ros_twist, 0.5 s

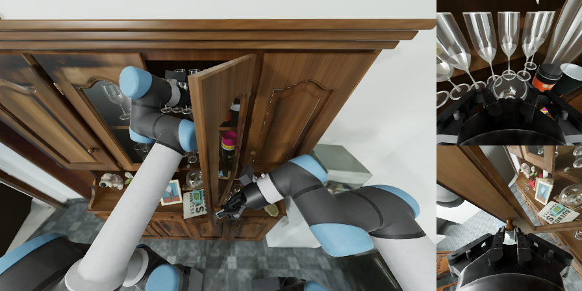R 181 78 526, -16 73 -66, 82 -27 -50, 20. L 565 225 731, 79 -34 -50, -40 -92 0, 65. Camera 17 81 960, 75 6 -66, 8 -100 0

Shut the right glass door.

right_twist: {linear: {x: 0.000, y: 0.000, z: 0.000}, angular: {x: 0.00, y: 0.00, z: 0.00}}
right_gripper: {position: 0.000}
left_twist: {linear: {x: -0.002, y: 0.001, z: -0.008}, angular: {x: 0.00, y: 0.00, z: 0.00}}
left_gripper: {position: 0.026}
